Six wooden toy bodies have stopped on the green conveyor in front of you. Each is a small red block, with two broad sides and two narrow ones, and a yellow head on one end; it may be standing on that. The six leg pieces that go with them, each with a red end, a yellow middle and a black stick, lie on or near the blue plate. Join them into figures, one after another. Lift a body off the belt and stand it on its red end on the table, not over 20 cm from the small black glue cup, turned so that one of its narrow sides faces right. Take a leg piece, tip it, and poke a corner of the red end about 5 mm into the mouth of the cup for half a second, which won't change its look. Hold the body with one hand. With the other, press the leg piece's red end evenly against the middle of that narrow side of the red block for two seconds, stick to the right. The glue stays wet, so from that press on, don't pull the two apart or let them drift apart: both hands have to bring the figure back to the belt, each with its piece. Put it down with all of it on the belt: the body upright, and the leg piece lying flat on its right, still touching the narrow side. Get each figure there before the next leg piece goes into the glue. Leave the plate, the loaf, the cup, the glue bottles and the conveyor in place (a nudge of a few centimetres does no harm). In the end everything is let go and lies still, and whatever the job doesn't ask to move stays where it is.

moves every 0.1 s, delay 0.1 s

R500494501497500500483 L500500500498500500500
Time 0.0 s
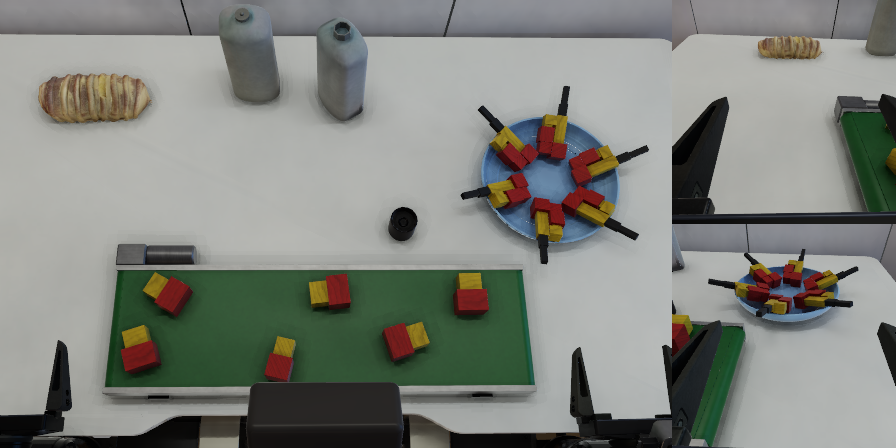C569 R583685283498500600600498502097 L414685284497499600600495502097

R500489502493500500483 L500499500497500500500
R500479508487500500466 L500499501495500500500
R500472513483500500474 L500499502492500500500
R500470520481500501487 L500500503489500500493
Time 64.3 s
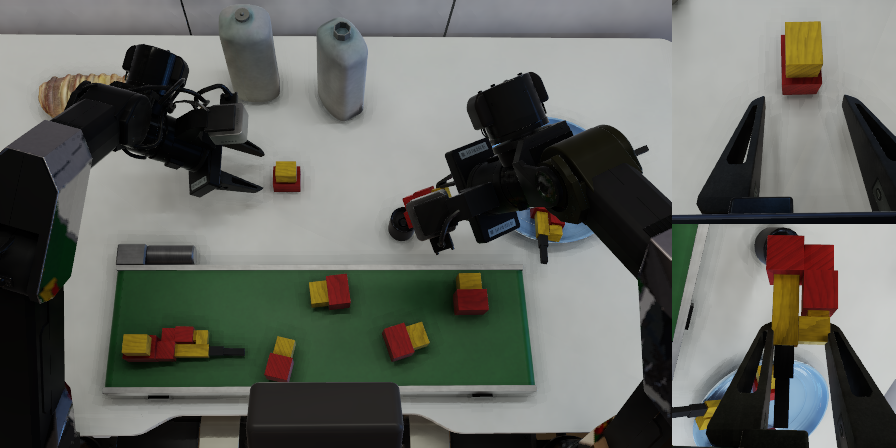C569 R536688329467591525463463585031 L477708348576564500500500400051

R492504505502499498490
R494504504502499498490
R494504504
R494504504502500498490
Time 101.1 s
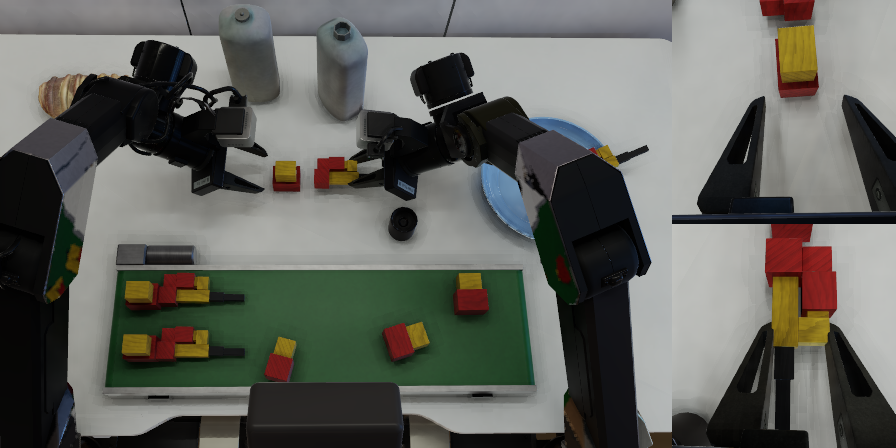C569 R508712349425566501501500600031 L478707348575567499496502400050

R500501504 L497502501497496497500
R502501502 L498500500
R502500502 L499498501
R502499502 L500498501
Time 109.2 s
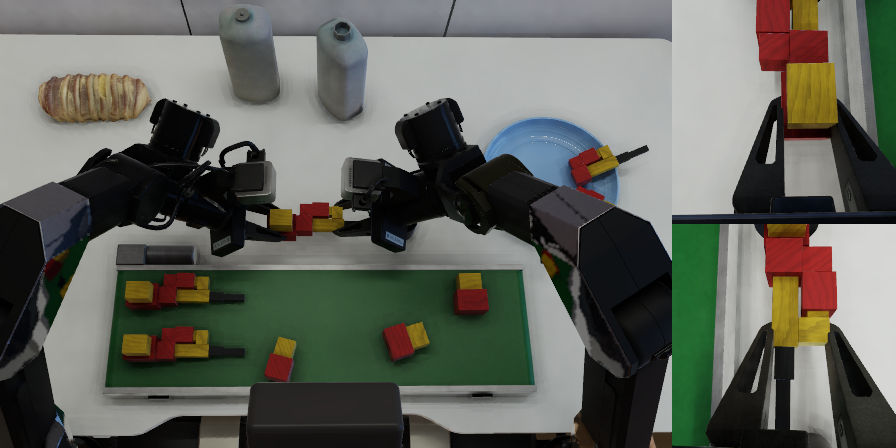C569 R503703325424565501502501600031 L486704324575566499501497400028

R498494469 L501485472503501498490
R499494469 L502486473503501498490
R499494470 L502486473504501498490
R499494470 L502486473504501497490
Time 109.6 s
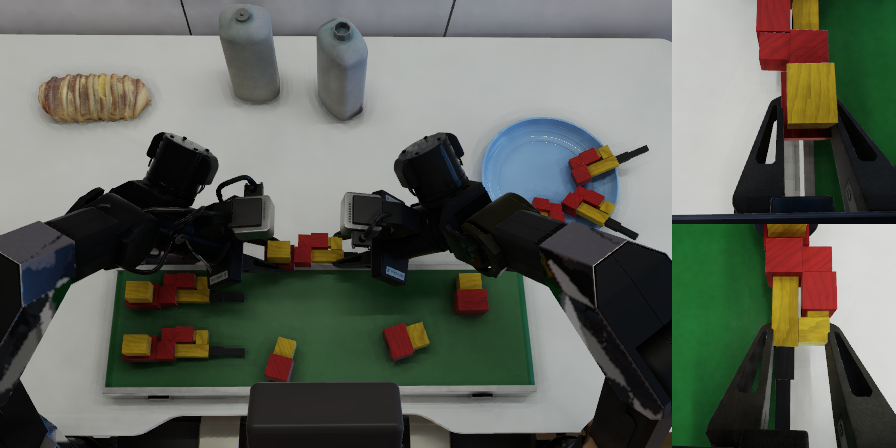C569 R503702314424565501502501600031 L486703312575567499501497400028

R498496472 L501488475504501497490
R498497476 L501490479504501497490
R499498484 L502491487503501498490
R500503491 L502496493503500498490
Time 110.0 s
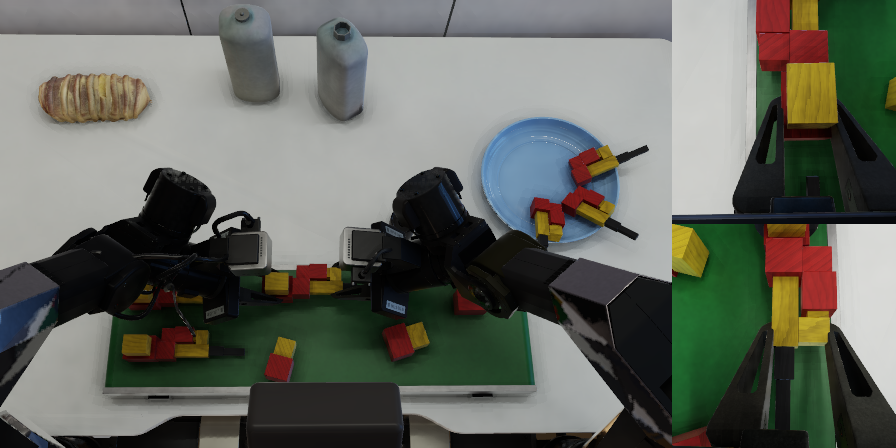C569 R502701305424565501502501600031 L485702304575566499501497400028

R500507494 L502500497502500498490
R499508494 L502501497502501497490
R500504497 L502499499
R500504498 L502499501
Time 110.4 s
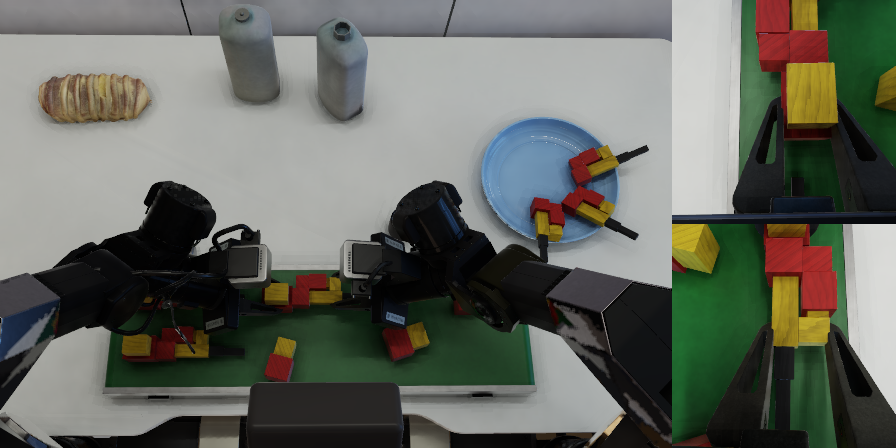C569 R502703303423564501501500600031 L485705302575566499501498400028

R500506499 L502500502
R500508499 L502502502
R500506500 L503500502
R501507500 L503501503
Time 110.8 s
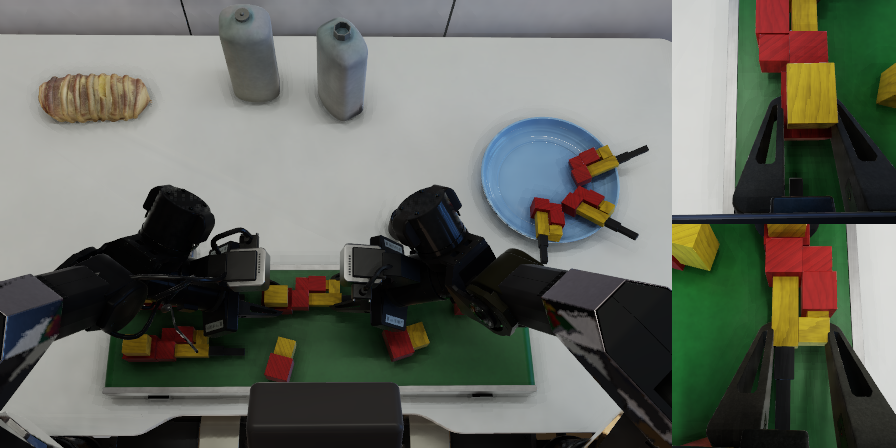C569 R502705303423564501501499600031 L485705302576565500501499400028

R501508500 L503502503
R501508499 L503502503
R500505499 L503501503
R500503500 L503501503
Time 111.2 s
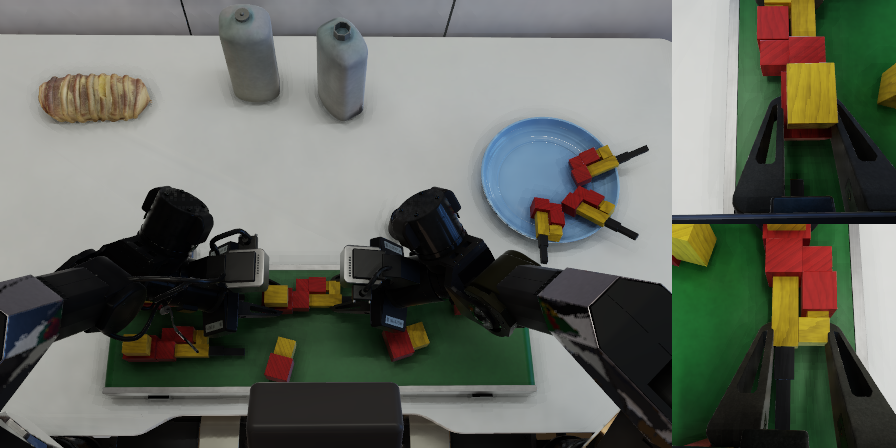C569 R502706303423564501501499600031 L485705302576564500500500400028

R500503500 L503501503
R500503500 L503501503
R500503500 L503501503
R500503500 L503501503
R500503500 L503501503
R500504500 L502501502
R500506500 L501501501
R500507500
R500507500
R500505500
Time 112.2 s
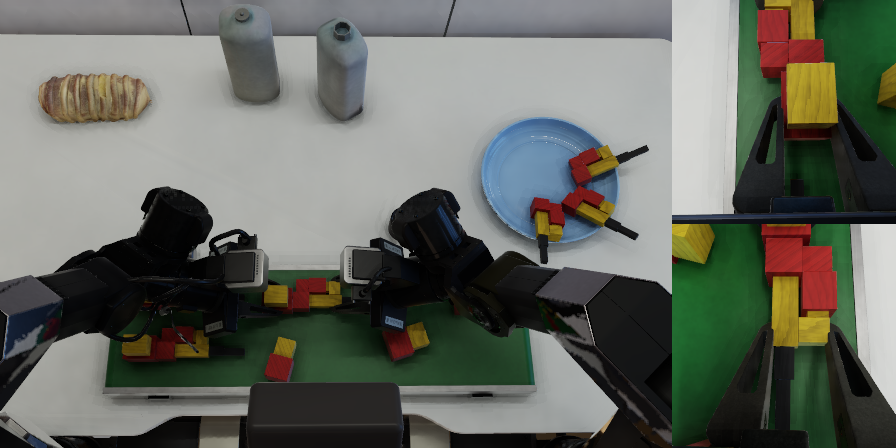C569 R502707303423564501501499600031 L485705302577564500500500400028

R500504500
R500503500499499500514 L501501501501500500515
R500503500499499500513 L501501501501500500515
R501503500499500500511 L501501501500500500512
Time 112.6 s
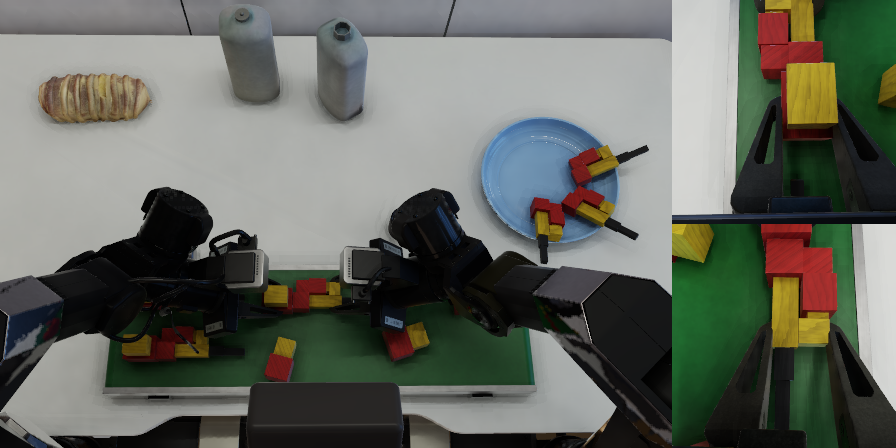C569 R502708303423564500501500600042 L485706301576565500500500400040

R502501500 L500497503
L500497502
R502501499 L500498501
R502501499 L500498501
R506497500 L496495501
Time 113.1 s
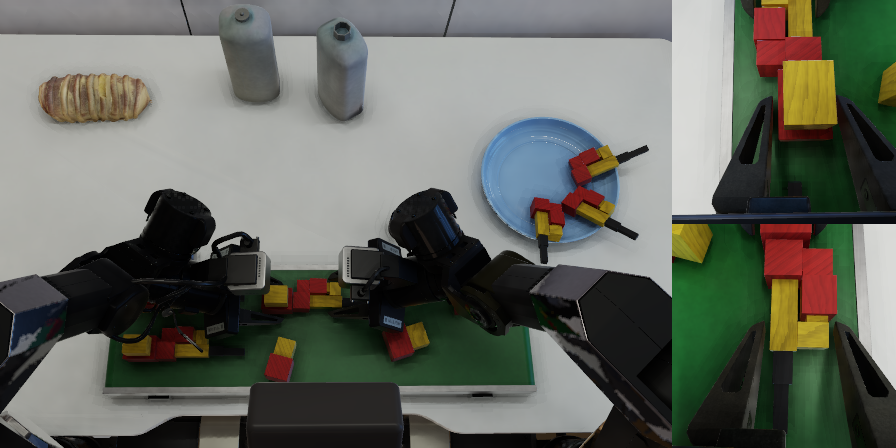C569 R502708303423564500501500600043 L485707301576565500500500400041

R509493500 L492493501
R518485502500502500500 L485486501
R525481504500503500500 L481480501
R528484511498510497508 L481475501499494502506
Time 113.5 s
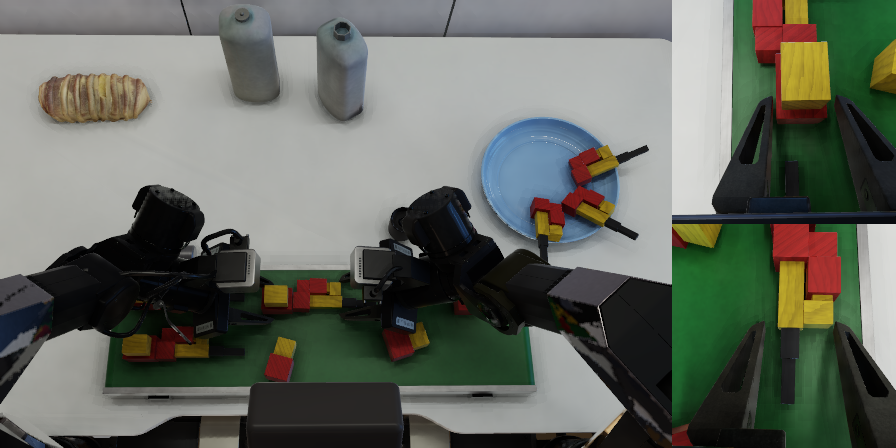C569 R507705302423564500501501600043 L482705301576565498500498400041

R527490516496515495508 L483474500497490505506
R524495517496517494505 L492478497496489506506
R522499517495518494500 L500484496495488507500
R521499515495518495500 L506490494494488507500
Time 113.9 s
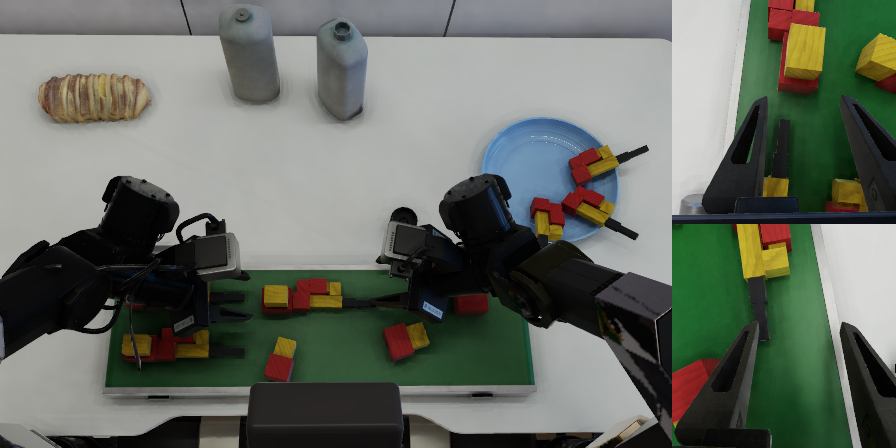C569 R518703309431571512524507597051 L476697301569573505518490402049

R522500515496518495500 L508492493494489507500
R523499514497518495500 L507493492494489508500
R523499513496519495500 L507493493493489508500
R524499512496519495500 L508494493493489508500
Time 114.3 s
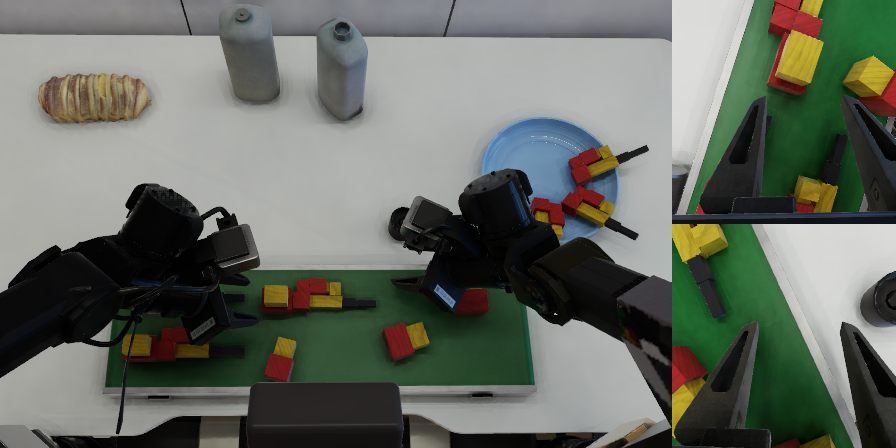C569 R527703314441577524549511586051 L478695299559581509537483409049

R524498511497518495500 L508495493493489508500
R525497510497519496500 L508497493493489508500
R526497510497519496500 L507499493492489509500
R527497509498519496500 L508500493492489509500
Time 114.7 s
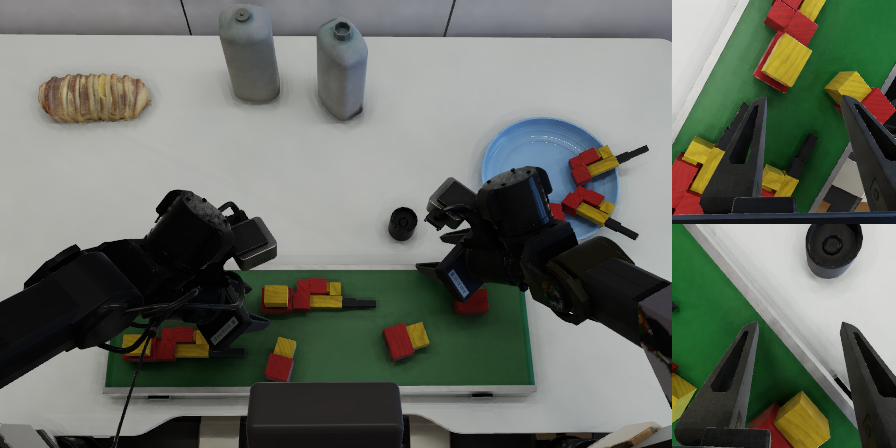C569 R536703318454582534571511570051 L480693296548587510556478420049

R527497509498519496500 L508500494492489509500
R527496507498519497500 L508501494492489509500
R527496506498519497500 L508501494492489509500
R527495505499519497500 L508502494492489509500
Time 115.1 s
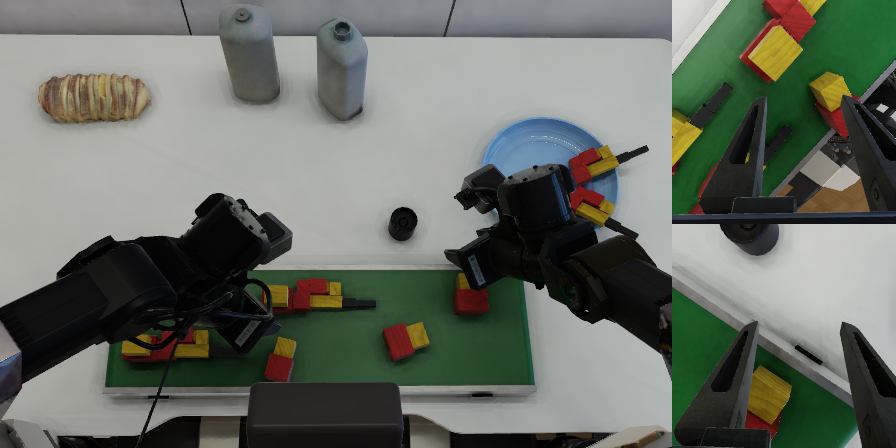C569 R547703321469586541588509548051 L482692294536593507572477434049

R528495504499519497500 L508503494492488509500
R529495503500520497500 L507504494492488510500
R528494503500520497500 L507504494491489510500
R528494501500519497500 L508504495491489510500
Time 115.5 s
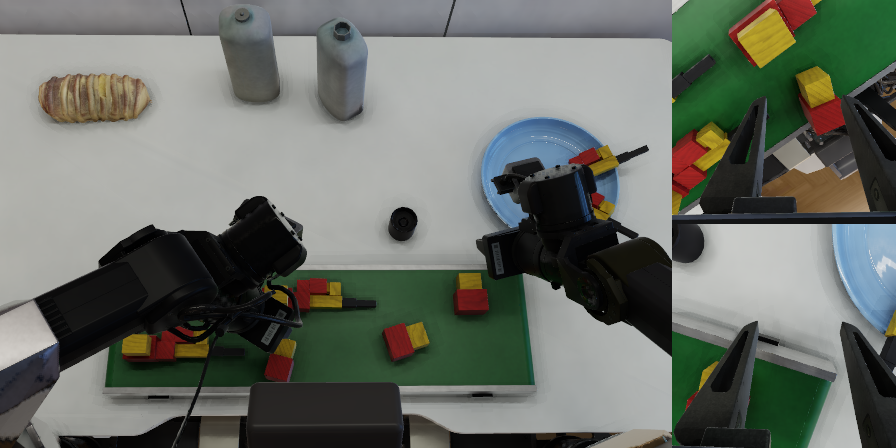C569 R557702322483587546597506525051 L484691292525597502584479450049

R526494500500517497500 L508505496492489509500
R518495500501511498500 L506506497495494506500
R514495500501509499500 L504506497496495505500
R515496499501510499500 L503503497496494505500
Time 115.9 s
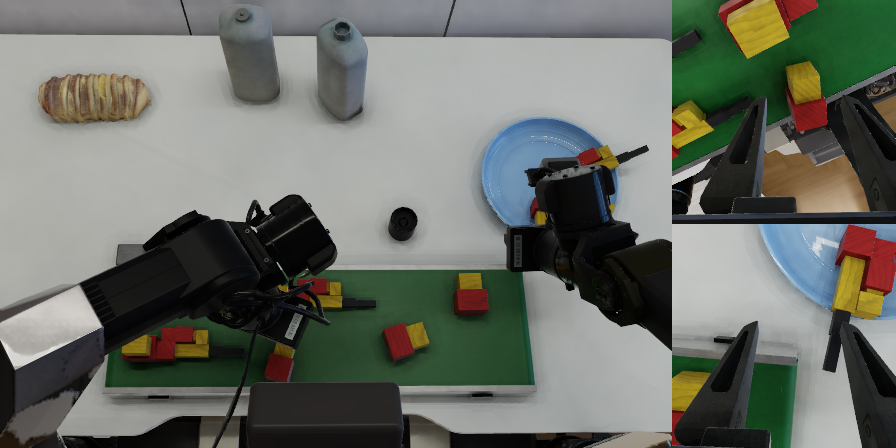C569 R566700322497587548600502503051 L486692290516599495592483465049

R515496499501510498500 L503503497496495505500
R512496499501508499500 L503503498497496504500
R508497499500506499500 L503503498498497503500
R508497500501506499500 L503503498498497503500
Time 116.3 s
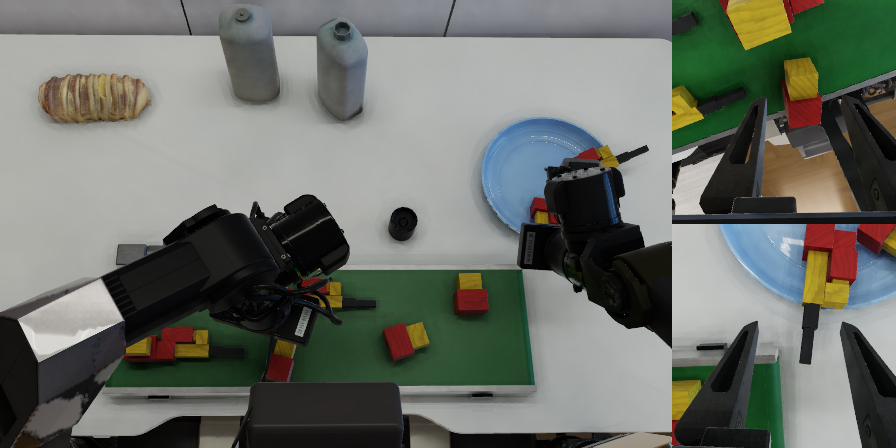C569 R571699321504587549600500492051 L487693289512599492595487472049

R508497500501505499500 L502503497498497503500
R509497499501505499500 L502503498497498503500
R509497499500506499500 L502502498497498503500
R506498499500504500500 L502502499
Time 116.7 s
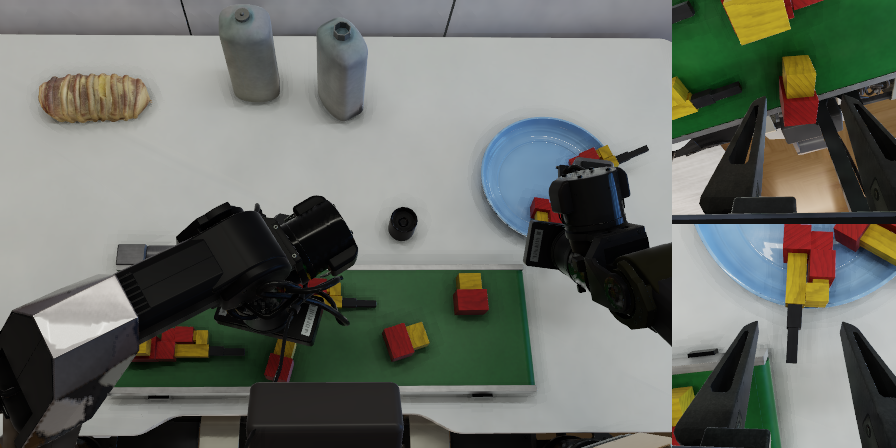C569 R573699321508587549599499485051 L487693289509599490597489476049

R502498500 L501502499
L500501498
hold
hold
hold
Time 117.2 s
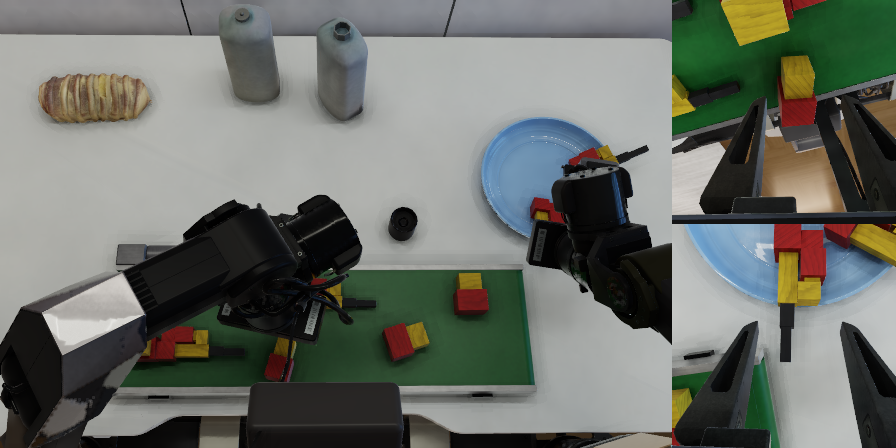C569 R574698321509587549599499484051 L488693289508599489597490477049

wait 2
R501505503 L500506498499500502500
R502511505 L501512496499500503500
R502518506 L502517495498501505500
R502523505 L502520494497501506500
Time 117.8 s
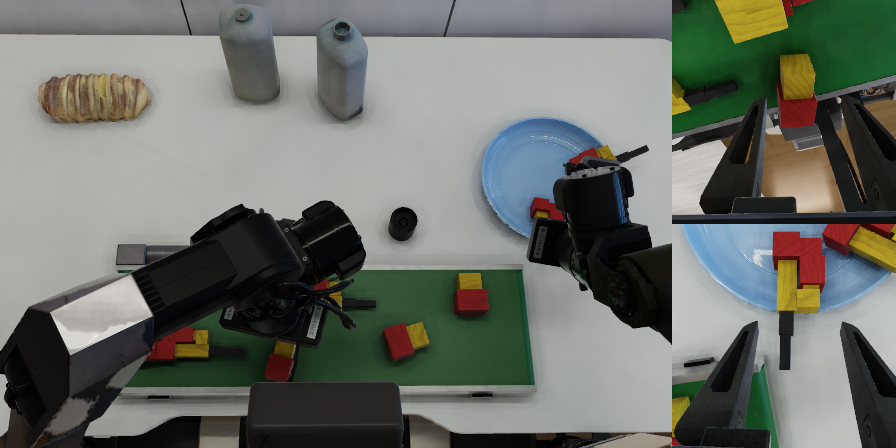C569 R574701323509586550599500483051 L488696287505599487597492477049

R502521505 L500520496497501506500
R502518506 L499519497498501505500
R501514506 L499516499499501504500
R501513505 L500513499499501504500
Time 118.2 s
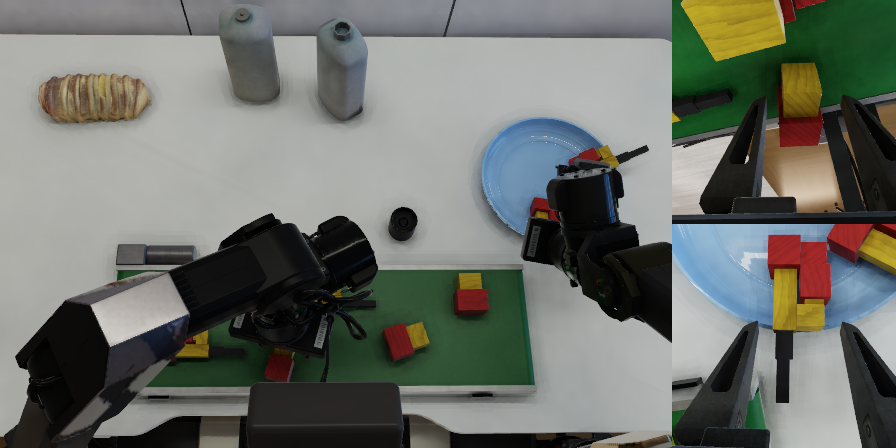C569 R575707325509586550599500483051 L488703285499599484597497476049

R501510503 L500510500
R501508502 L500508500
R500504501 L500504501
R500503500
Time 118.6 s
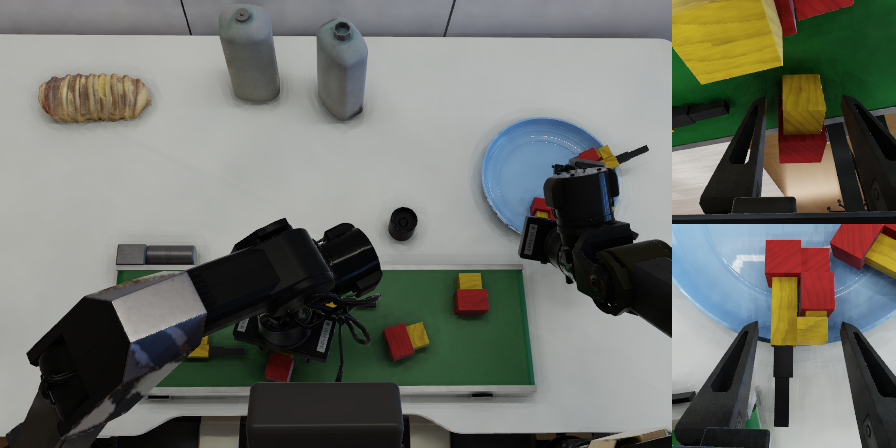C569 R575709326509586549599499483051 L488705285496598483597499476049

R500502500499500500460 L500501501501500500460
R500502500499500500460 L500501501500500500460
R500502500500500500463 L500500501500500500465
R500501500500500500470 L500500501500500500479
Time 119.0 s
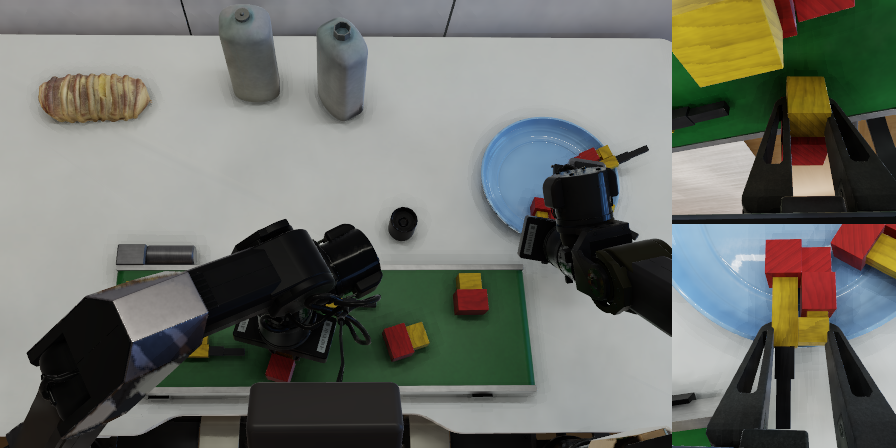C569 R575710326509587549599499483031 L488706285496598483597500476022

R500501500500500500470 L500500501500500500479
R500501500500500500470 L500500501500500500479
R500497499 L500495501
R500493499 L499489500
R499484500500498500490 L501477503502501498490
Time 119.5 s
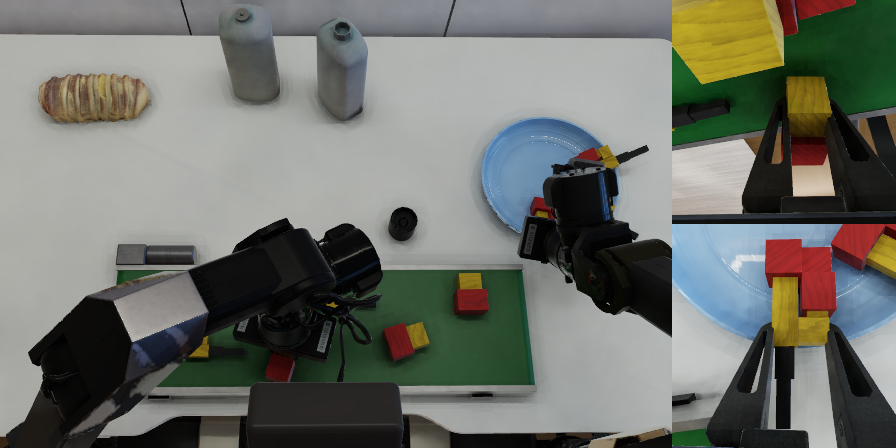C569 R575709326509587548599499483031 L488704285495598482597500476022

R497477502500497500490 L502469507504503496490
R493476504501494498490 L504468515507506491490
R488482504501490496490 L504470521509508487490
R484488504501486495490 L504473523511509486490
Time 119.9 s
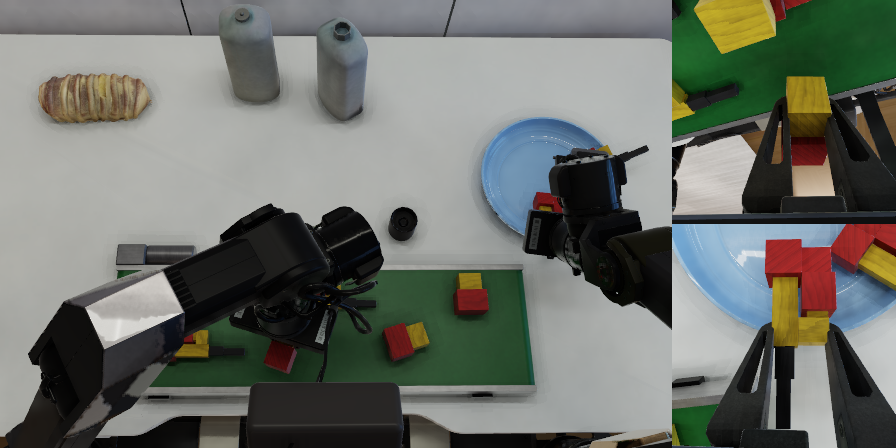C569 R574703326508587548599497489031 L489696288501599488595496468022

R483491504501484494490 L504474524512509485490
R482493504500485494490 L504477523511509484490
R482493503500485494490 L502479524511508484490
R482494503500484494490 L501482522511508485490
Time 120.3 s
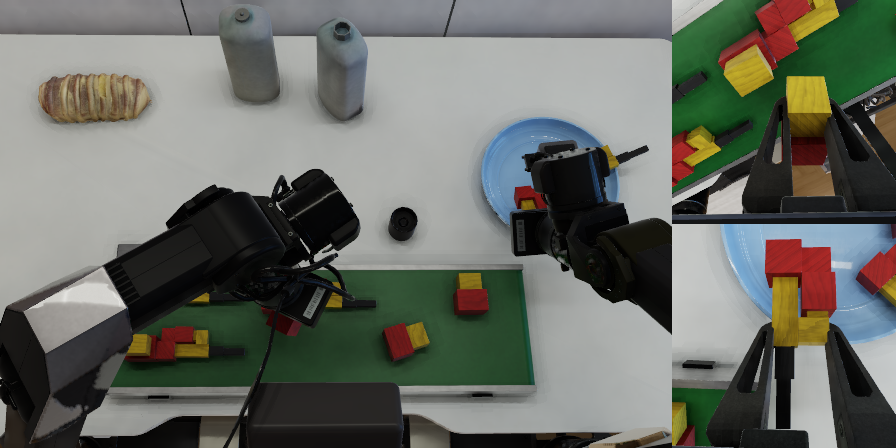C569 R567700328505587549598488512031 L492687299522598503586482452022

R482494503500485494490 L502483522511509485490
R482494504499485494490 L502485521511509485490
R482494504499484494490 L501487522511509485490
R482493504500485494490 L500490522510509485490
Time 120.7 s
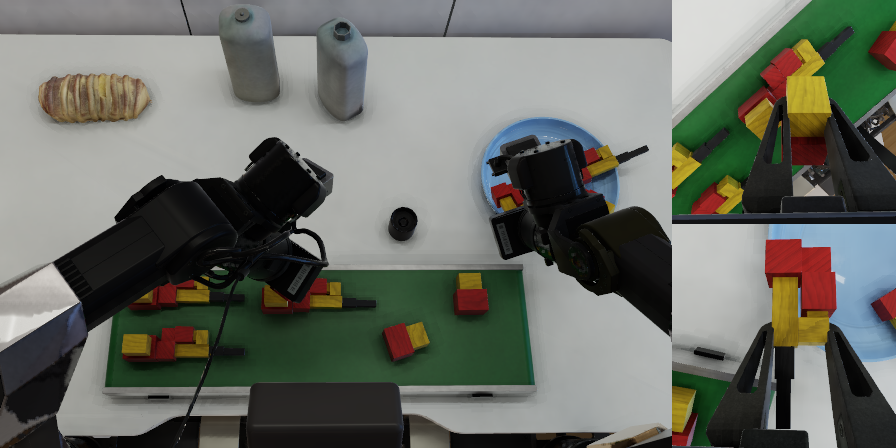C569 R561698329502587549592479533031 L494684308541590512573475436022

R482493503500485495490 L501491522510508486490
R481493503500484495490 L501494522511508486490
R482494503500485494490 L501497522511509485490
R481494503500485494490 L500500522510509486490
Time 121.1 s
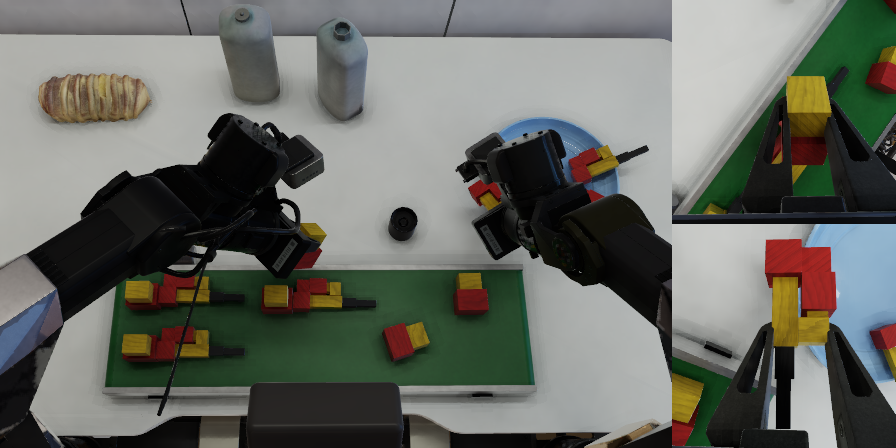C569 R555696330499588548581472552031 L496682317561578517557472423022

R481494503499485494490 L500502522510509487490
R482493503499485494490 L501505523510509487490
R482493503500484495490 L501509523510508487490
R481493503500484495490 L501513523510508487490
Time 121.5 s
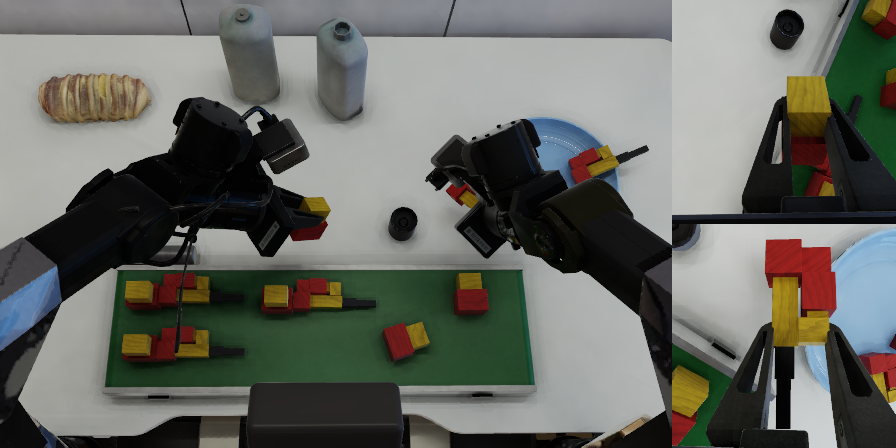C569 R549695331497589546565466568031 L497682325577561518540476412022

R482494502500485495490 L501517523509509487490
R481494503500485494490 L500521523508509488490
R481494502499485494490 L500523524508509488490
R481493503499485495490 L501527524508509488490
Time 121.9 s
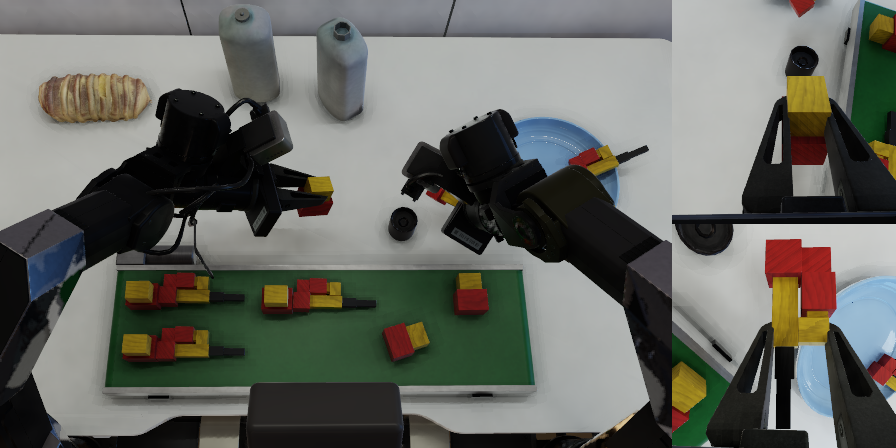C569 R542693332496590544546462581031 L499687333590542513522484404022

R482494503500485495490 L502529524508509488490
R488495502501491497490 L500524516504505494490
R489496500500493498490 L500524513502504496490
R490496500500492497490 L501518511504505494490
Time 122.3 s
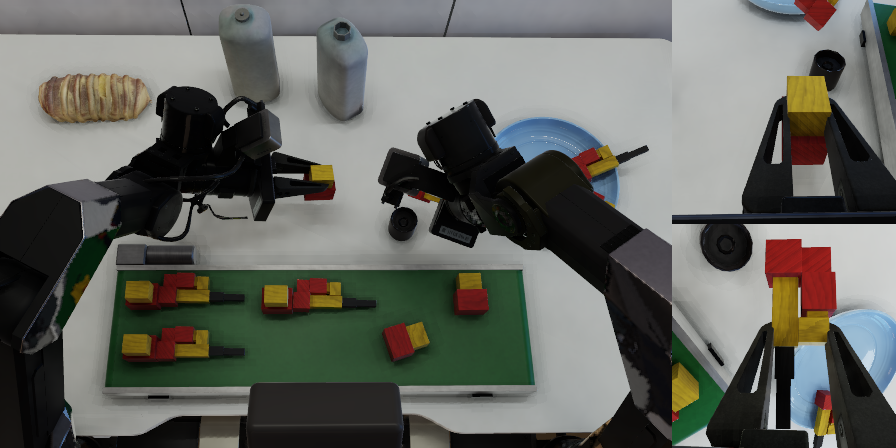C569 R538692333494590543531461587031 L500695339595530507511490401022

R489496501500492497490 L501516513505505493490
R491497501500493498490 L500517511503504495490
R494497500500496499490 L499513507501502498490
R495497499500497499490 L500509505501501498490
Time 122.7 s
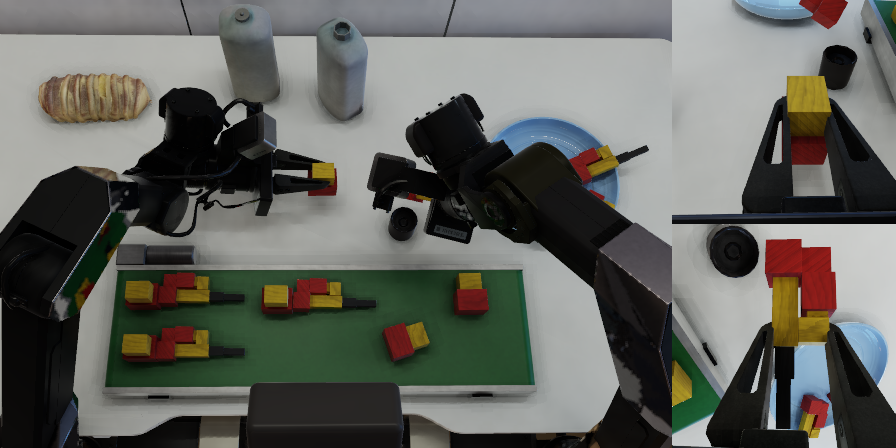C569 R535691333494591542523461589031 L500700343597523503505494400022

R495497500501497499490 L500506505502502497490
R495497500501497499490 L500506505503502497490
R496497500500497499490 L499508505502502498490
R496497500500497499490 L500508504502502498490
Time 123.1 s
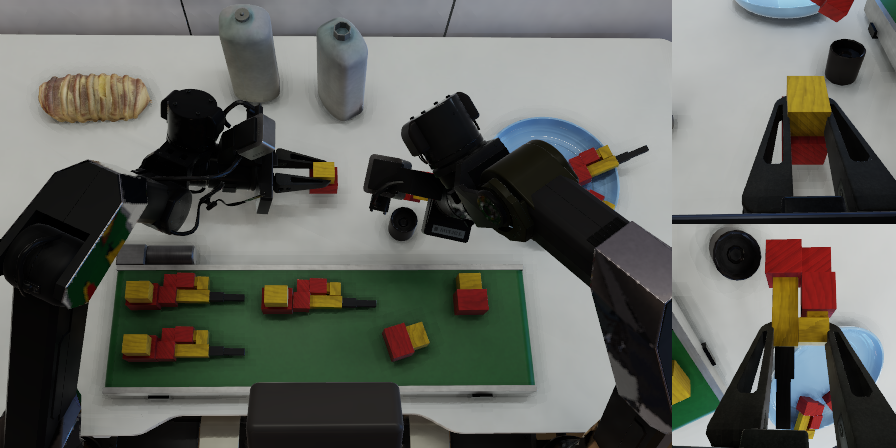C569 R534691333494591542520460590031 L500702344598520502502498400022

R496498500 L500506505502502497490
R496498499 L500504504
R497498499 L499502503
R498498499
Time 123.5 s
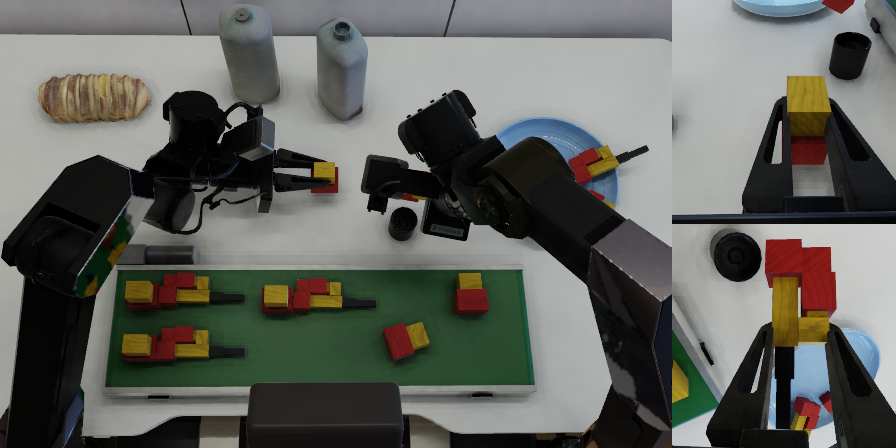C569 R534690333494591541518460590031 L501704345598518500500499400022

R498498499 L499497501
R498498499 L499498500
R498499499 L499497501
L499498500
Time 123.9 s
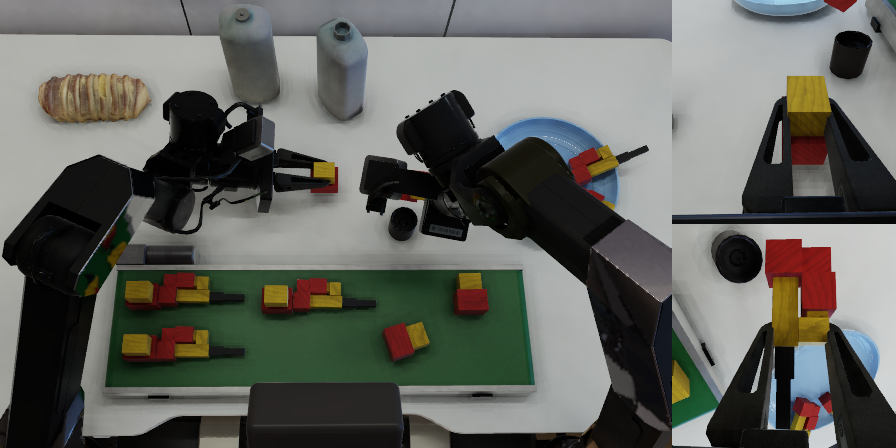C569 R533690333493591541518460590031 L500704346598517500500500400022

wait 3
L500505500499500501490
L499510501498500501490
R501503498 L499513500
R501507495 L500515500
R502510490 L500512500
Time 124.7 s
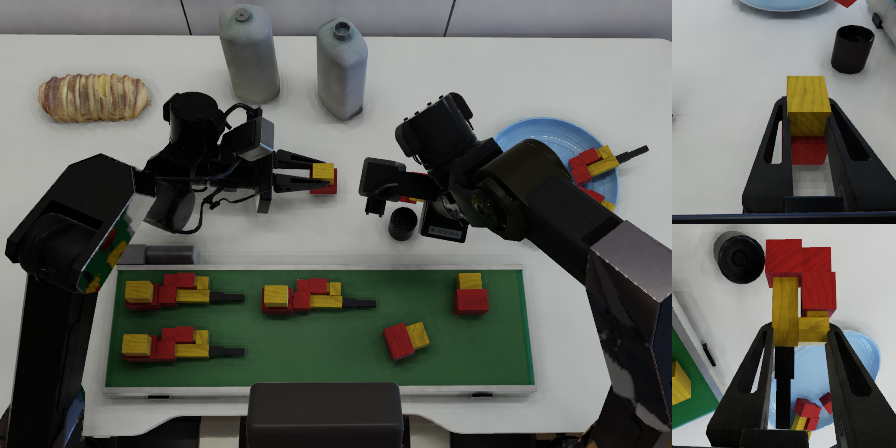C569 R533692332494591541517461590031 L500706346598517500500499400022

R502509489 L500510500
R502508489501500501490 L500507500
R501505494 L500504499
R501505497 L500503499499500500520
